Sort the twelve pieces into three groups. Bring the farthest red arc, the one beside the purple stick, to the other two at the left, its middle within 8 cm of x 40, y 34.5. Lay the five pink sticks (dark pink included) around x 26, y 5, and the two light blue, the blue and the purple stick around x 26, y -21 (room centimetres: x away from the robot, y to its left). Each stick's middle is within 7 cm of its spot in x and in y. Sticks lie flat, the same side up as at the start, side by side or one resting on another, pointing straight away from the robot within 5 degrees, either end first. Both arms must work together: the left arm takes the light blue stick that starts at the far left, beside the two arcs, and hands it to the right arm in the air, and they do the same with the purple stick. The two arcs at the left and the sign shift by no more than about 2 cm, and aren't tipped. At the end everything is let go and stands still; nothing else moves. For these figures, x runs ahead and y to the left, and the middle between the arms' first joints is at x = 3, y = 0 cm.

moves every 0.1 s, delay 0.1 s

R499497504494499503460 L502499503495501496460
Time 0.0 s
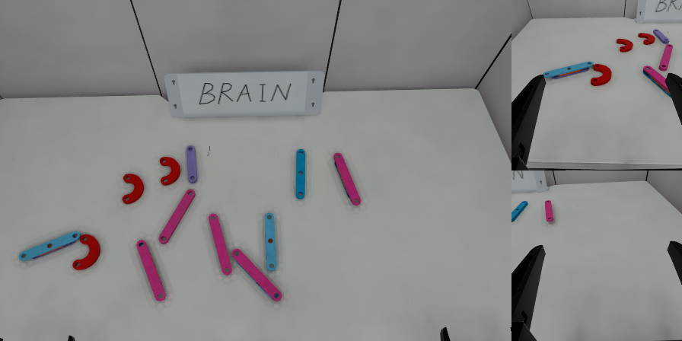C560 R587679276498502600600501502103 L414678272496500600600501504103

R498494507488498507460 L503498505490502492460
R495493526480497509460 L507498515480504488460
R492493543476496509466 L512499524473505486466
R486500559473497508478 L520504535469505489478
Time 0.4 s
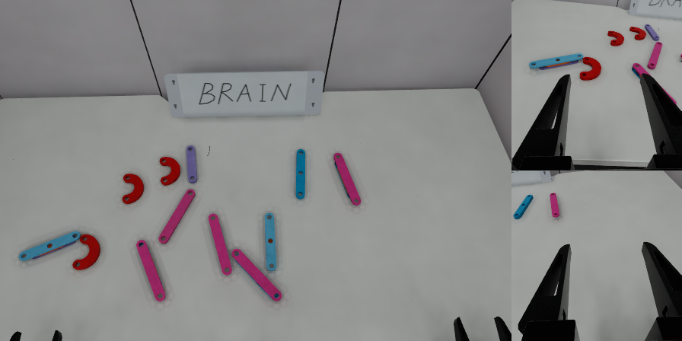C560 R585676281495515599600509504052 L415676275501513599599487501052

R482503570472498507491 L523508543467503491491
R470508580473496505500 L535512549467504493500
R464512588473497503500 L539513554466501495500
R457517592474498501500 L549517556467500498500
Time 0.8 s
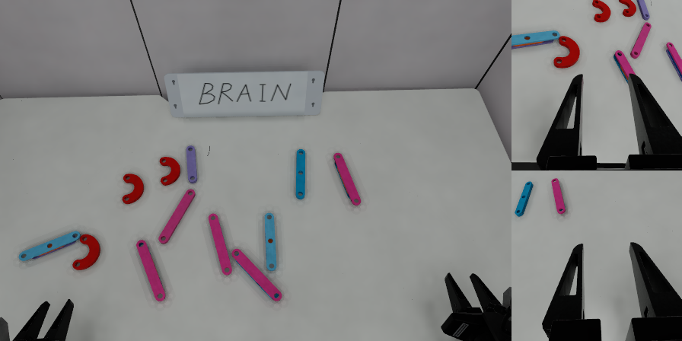C560 R579674300491539592598517502037 L423676288509543590596471504037

R452521594475499500500 L556521558467499501500
R445525593476499499500 L564526556468499504500
R442529589476499497500 L570530555470498506500
R438533582478499496500 L576534549472497508500
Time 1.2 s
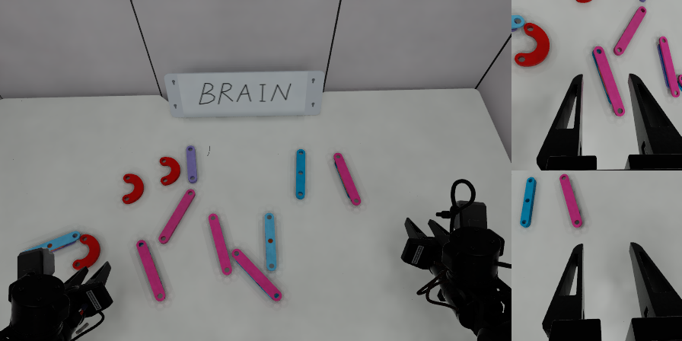C560 R567676322491556583598518499037 L435677302510562578594469513037

R436534575480499495500 L580537544474497510500
R435537564482499494500 L583540535476497513500
R436538554484500493500 L584542528478497515500
R440538541486500493500 L580544517481498516500
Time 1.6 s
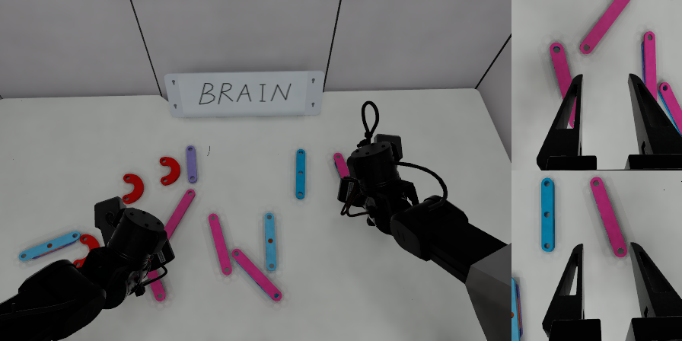C560 R546684346495573569599511496037 L456683315503579561595478524037

R443538532487499493500 L575544509484498516500
R454533521490499494500 L559540502488499514500
R464528513493500495500 L543535499492500512500
R480518506496500497500 L521524499496501508500
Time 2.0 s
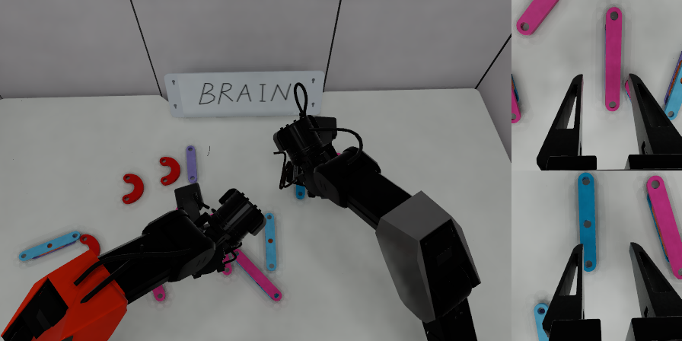C560 R527694356501582557600502495037 L478693318490588547595495530037

R491510502 L507514500498501504500
R498502500 L499504501
R499498500 L499500501
R499498500 L499499501
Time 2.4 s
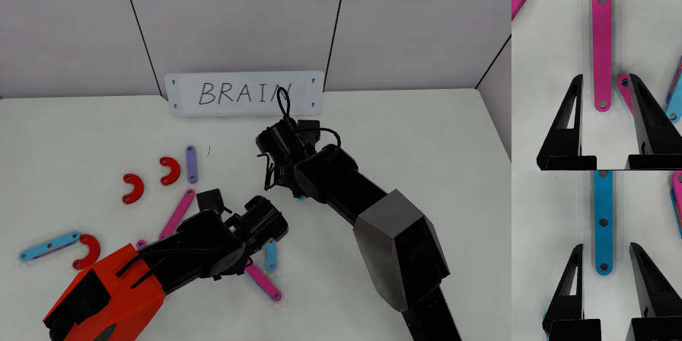C560 R523698357502583555600500496037 L482698318487589544596500529037

R500498500 L499498501
L499499501
hold
hold
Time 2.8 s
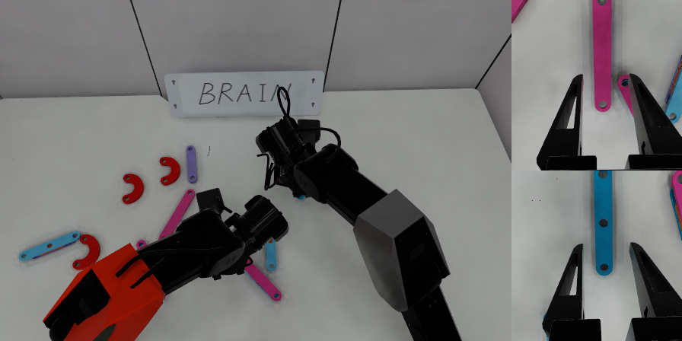C560 R523698357503583555600500495037 L482697318487589544596500529037

hold
R501506501 L497506501
R502511502499500499500 L495511502499499501500
R504525506 L491524504498499503500
R505535510498501499500 L491534507498499502500
R505538510497501499500 L493535508
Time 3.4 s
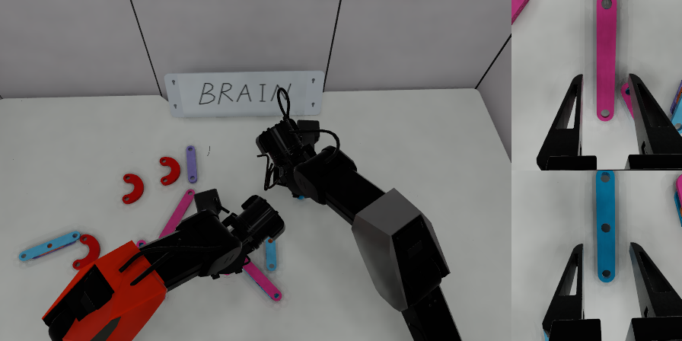C560 R523703359503583556600501494037 L480704320486589544595500530037

R503531511498500499500 L498528508499500501500
R500519509500500500500 L502518507500501499500
R499512506 L501513504
R499507503500500501473 L501508502500500500473
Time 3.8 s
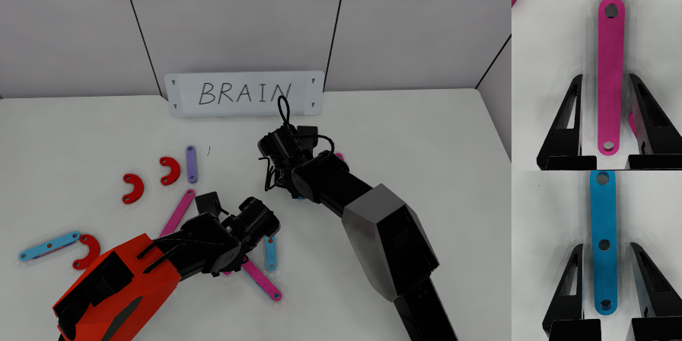C560 R524711362504583555600499494037 L479711323486588544595500530037

R500505503500499501473 L501505501500500499473
R500502502500499500484 L501503499500501499484
R501501501500500500489 L501501499500501500490
R499491503501500501489 L503492501500500499490
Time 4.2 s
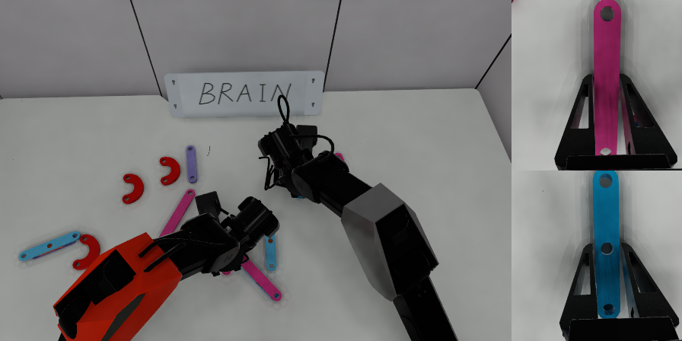C560 R523711363503583556600501494021 L480711324486588545595499530020

R497481504502500501489 L504483502501500499490
R499474502501500500490 L502475501500501499490
R501473498499500500490 L499473497499501500490
R501483498 L500480498
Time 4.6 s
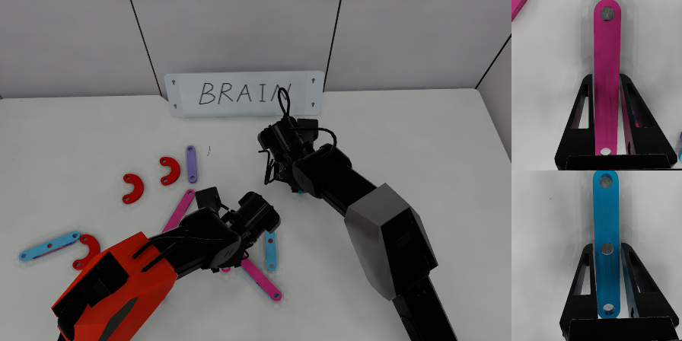C560 R523705363503583556600500494021 L479706324485588544595500530020

R499493501 L502490499
L501498499
R500503500
R500502499
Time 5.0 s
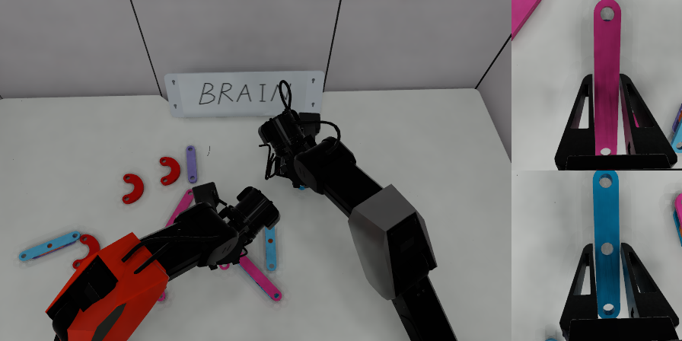C560 R524701363503583556600501494021 L479703324486588545595500530020

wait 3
R507503488498499498490 L499500496
R515504476496499497490 L498500492499501501490
R527501455495499497490 L495499485499503501490
R534494443 L493499479499505501490
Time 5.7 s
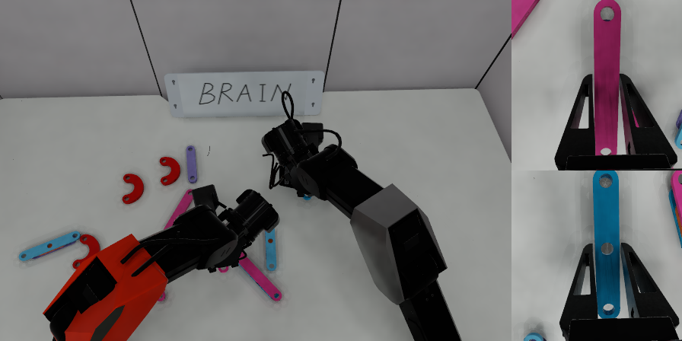C560 R529706355506586551600496495021 L479703321486589544596501529020

R538489435500498501490 L491497471500507501490
R540488431502497502490 L490495467500509500490
R541487428503497502490 L490494464500511499490
R542488428504497502490 L490495463501512498490
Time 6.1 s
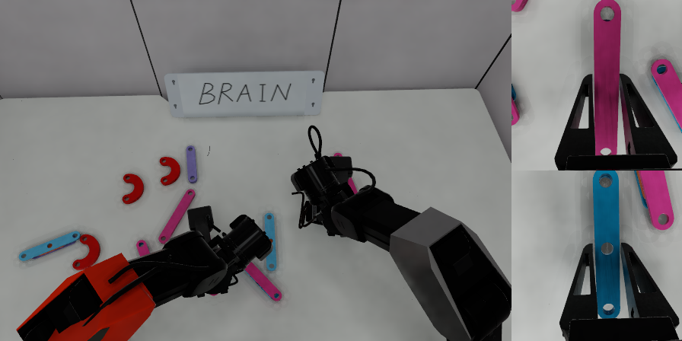C560 R541705337505586551600496497021 L476704311488589544598503520020

R540488430504497502490 L491500465501512499490
R538489435503497503490 L491505467500511499490
R536495438503497503490 L494511478500506499490
R536500439503498502490 L496515488501503499490
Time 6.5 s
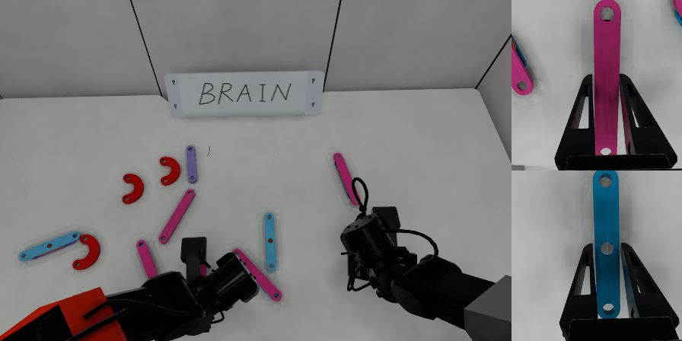C560 R557704311501585553600498501021 L473706298495589545600502506020

R528513452501499500490 L500514497
R520523466499499500490 L501512499
R508521485500499500490 L503509501501500500490
R502514497501500501490 L502508501
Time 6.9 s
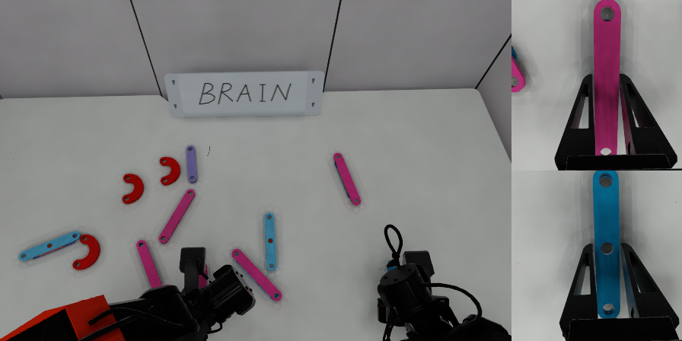C560 R568710295500585553600498503021 L473710296498589546600500504020

R497505505502500501514 L501506501500500500514
R498502504502500501509 L500504501500500500510
R499501502501500501505 L500503501500500500506
L499502500
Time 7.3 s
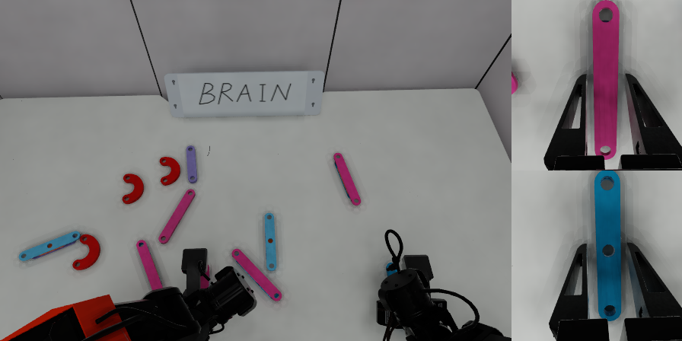C560 R566711296498583556600500503030 L474711296499588547600499504030

L499502500
L499502500
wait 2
R498489504502500501500 L502494501501500500500
R495477508504500502500 L503487502501500499500
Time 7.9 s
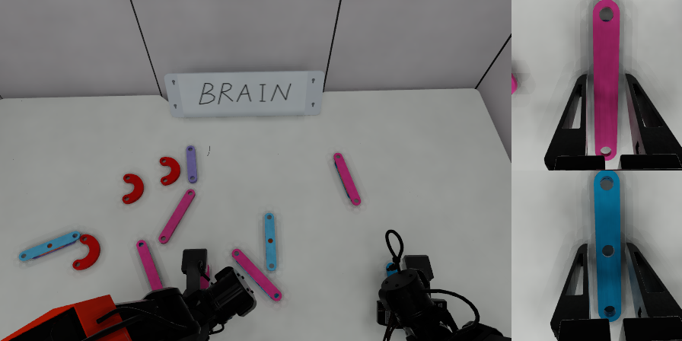C560 R567711296498583555600500502029 L474711296499589546600500504030

R477461517505498503507 L501473510502500497507
R461451522504496503507 L498461518503501496507
R445464525500496501500 L485465531502503498500
R439483523496497499500 L474475539500506500500
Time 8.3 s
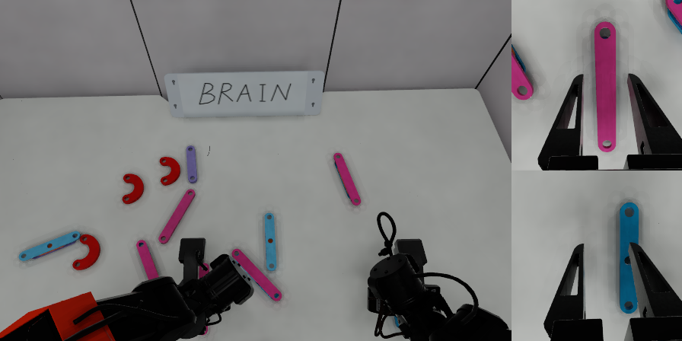C560 R557698301495582557600503504035 L473703301500588547600500500036

R434499523493498497500 L469487545499509500500
R432503527494499498500 L471492548500512500500
R429504530496499499500 L475495550501513499500
R428505530497499499500 L477497551501513499500
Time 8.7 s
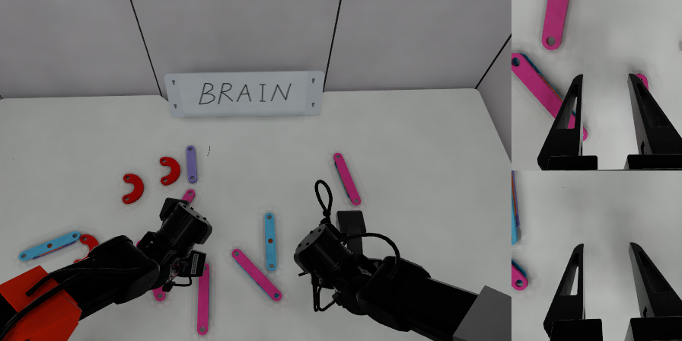C560 R529694311495585552600504504036 L461697319510589545597500477036

R435506527497499499500 L481500545501511499500
R442507524497500499500 L484501539500510500500
R463508513496500497500 L489502525499508500500
R478509504496500496500 L493503515498506500500
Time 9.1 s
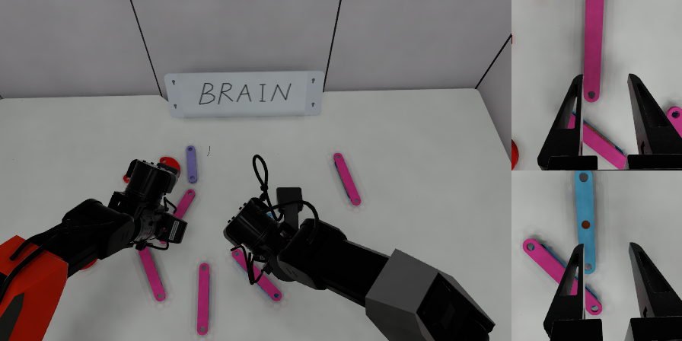C560 R510695318495587549600504504036 L456696332518588544593500462036

R492507499497500497500 L496503506499503500500
R495502500 L499502504
hold
R499498500
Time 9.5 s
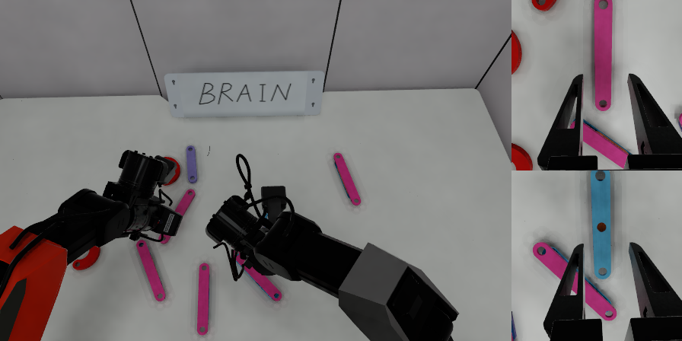C560 R507697319498589546600500503036 L455697334520588543591500459036

R499497500
R499498499
hold
hold
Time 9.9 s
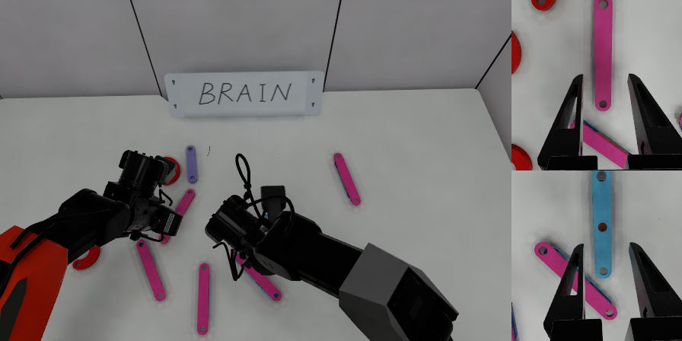C560 R506697319498589547600500503036 L455697335520588543591500459036

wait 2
R502506501499500499500 L500506500499500501500
R503512502 L500513500
R505526505499501498500 L501527502497500501500
R506537507498501497500 L502539502496500502500
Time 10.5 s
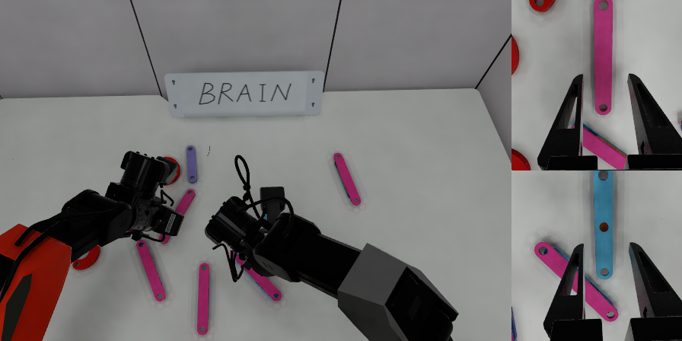C560 R506700319498588547600501504036 L455701335520588543591500459036

R505536509498500497500 L503537505497500502500
R502529510499500499500 L503530506499500501500
R499518508 L504518507
R499512506501500501500 L502512504500500500500
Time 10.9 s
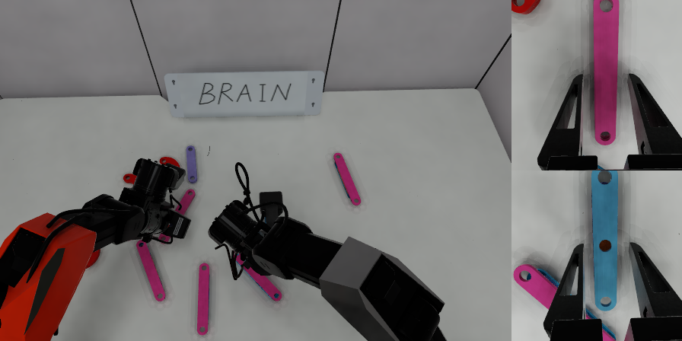C560 R506710322499589546600499504036 L456711338519589542591500459036

R500507504501500501473 L501507503500500500473
R501505502500500500473 L501503502501500500473
R501501502500501500485 L500501501501500500484
R501500502500501500489 L500500500500500500489
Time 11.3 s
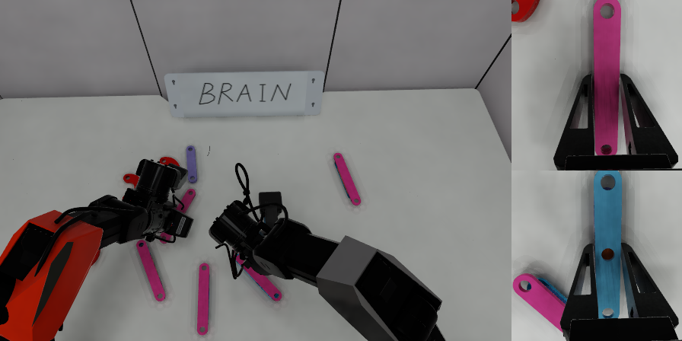C560 R506711323498588547600500504020 L457713339520588543591499458021

R499491503500500501489 L500490501501500500489
R497482504501500501489 L501480503502500500489
R499475503501501501490 L500472501501500500490
R503472500500501500490 L499467499500500501490
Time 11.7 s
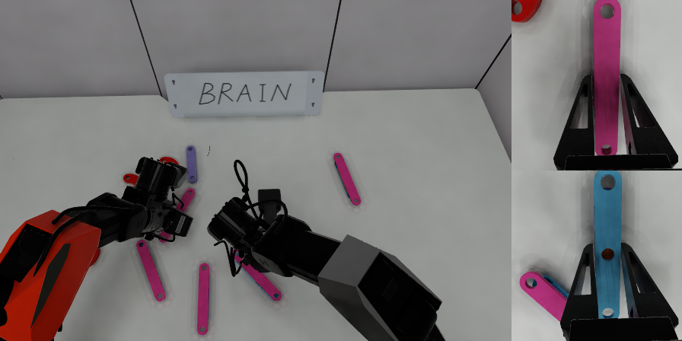C560 R505707324498588547600500504020 L457709339520589542591499458021

R503480500 L500477499
R500490501 L501488501
R500498501 L501496500
L500497499
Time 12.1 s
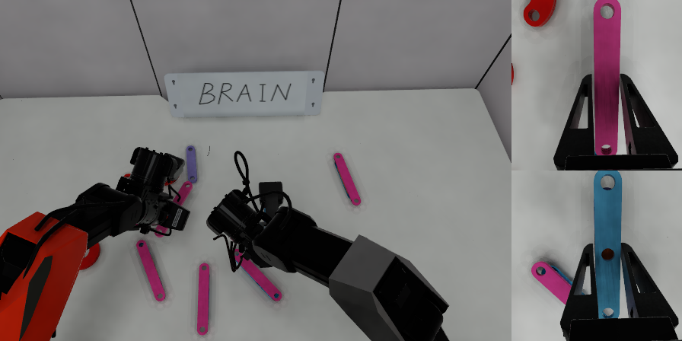C560 R506702323498588547600500504020 L456703339519589542591500459021

hold
hold
hold
hold
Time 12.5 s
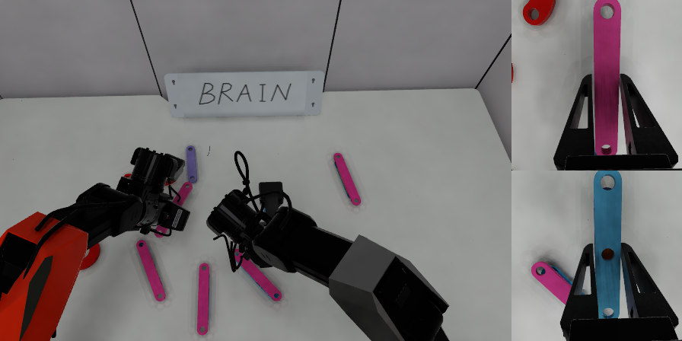C560 R506702323498588547600500504020 L457703339519589542591500458021

hold
hold
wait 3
R509501494499500499490 L504501493
R518501489498500498490 L508501485
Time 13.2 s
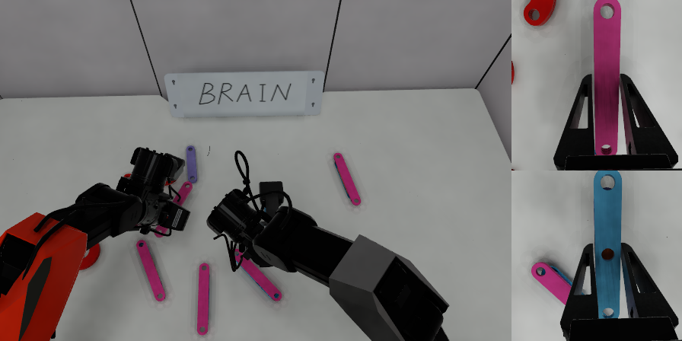C560 R506702323498588547600500504020 L457703339519589542591501458021

R537500477498500497490 L518501468499498500490
R550497470 L526499457499495500490
R560494464 L533497450500492500490
R561491465 L535495449501489499490
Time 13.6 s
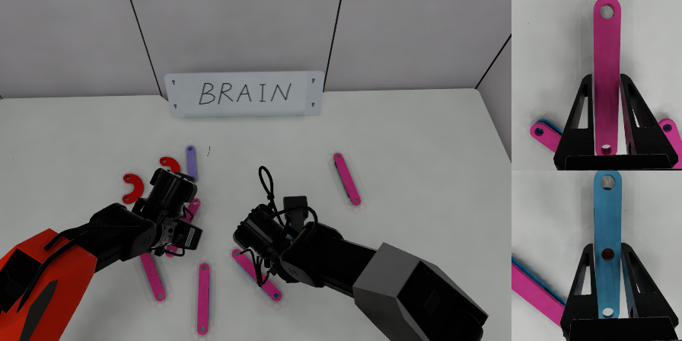C560 R521705315502590544600496504020 L464704327515590542594501466021

R560491465501501502490 L536497448501488499490
R560493465502501503490 L535499447501487500490
R559499465502501503490 L531506447500488501490
R558504465 L528512447499489501490
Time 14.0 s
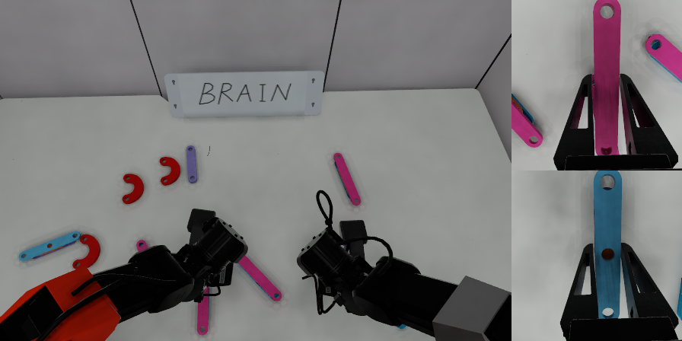C560 R544704304501590544600497503020 L477703309506588546599500489021

R541514474501500501490 L515521463499491502490
R524521484500499500490 L503529477498494504490
R507519495500499501490 L497526491499496503490
R501513500501499501490 L499519497500498502490
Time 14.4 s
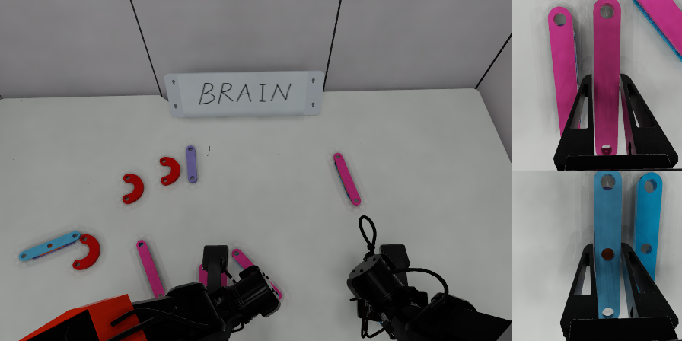C560 R558709296500589545600498504020 L482708296499589546600500501021

R497507503502499501514 L501510500500499500514
R498504502501500501510 L501507501500500500509
R499502500500500500506 L500504500500500500505
L499504500
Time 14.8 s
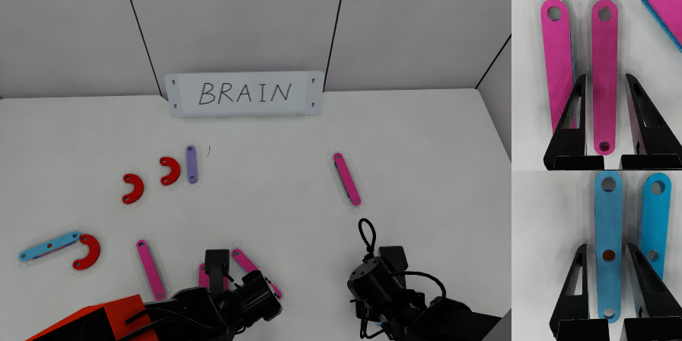C560 R557711297498588547600500504030 L483711297499588547600500503030

L499503500
L499503500
L499503500
L499503500
L499503500
L499502499
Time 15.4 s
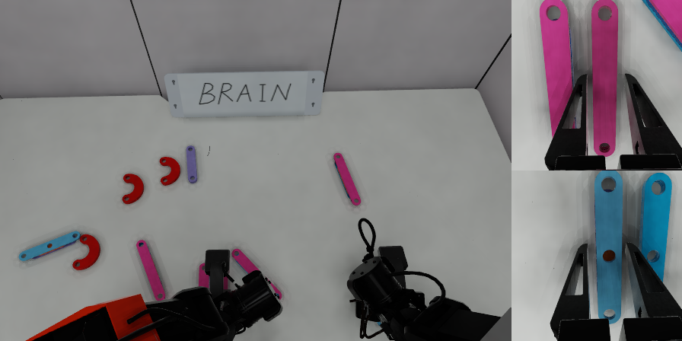C560 R557711297498588547600500504030 L483712296499588547600500503030

hold
hold
hold
R497489504502500501500 L503491501500500499500
R495478507503500503500 L505481503501500498500
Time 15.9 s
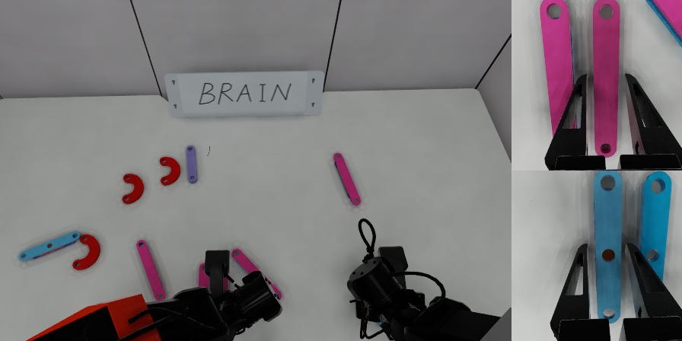C560 R558711297499589546600499504030 L483712296498588547600501503030

R478463511504495504507 L502466518503498496507
R463454513505491504507 L497456531505497496507
R451465510503484502500 L485465548507495498500
R448481504499480499500 L475480556507494501500
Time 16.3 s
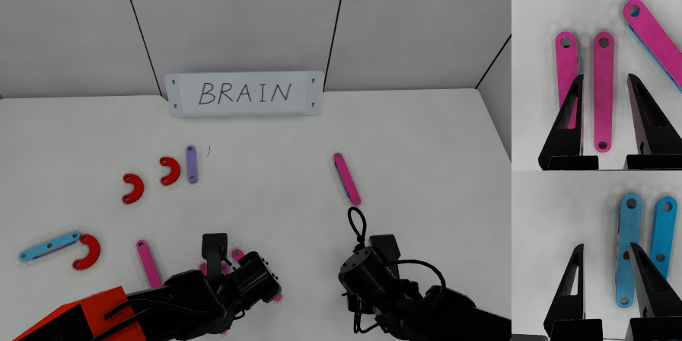C560 R549700300493587549599502512036 L482702304499587550600499504035

R446495503497477497500 L472494562509493502500
R443501506498476498500 L476500565511494502500
R440502509499476500500 L480502566511495501500
R438501510500476500500 L480502568511495500500
